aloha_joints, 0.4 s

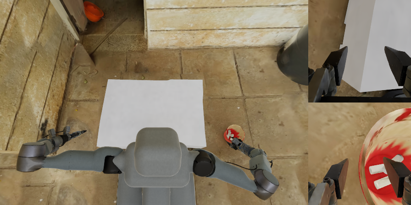R joints -118 23 40 64 23 31 -31, 191 -627 130, 49 25 -84, 75 -62 25, 49. L joints 65 18 44 -80 -117 8 56, 222 571 289, 45 -46 -77, 16 -80 58, 50. Camera -15 10 1568, 36 1 -93, 1 -100 0
[1.127, 0.310, 0.761, -1.391, -2.034, 0.136, 0.980, 0.49, -2.067, 0.405, 0.690, 1.109, 0.396, 0.546, -0.548, 0.48]

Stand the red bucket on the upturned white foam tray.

[1.127, 0.310, 0.761, -1.391, -2.034, 0.136, 0.980, 0.49, -2.048, 0.421, 0.695, 1.103, 0.378, 0.541, -0.561, 0.49]
